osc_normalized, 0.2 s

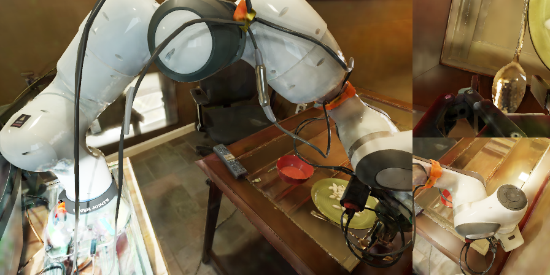R 572 -407 27, -3 1 -100, 92 38 -3, 60. Camera 100 -485 577, 34 73 -59, 89 -45 -3

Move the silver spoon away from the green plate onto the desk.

[0.001, -0.004, -0.030, -0.004, 0.006, -0.004, -0.46]
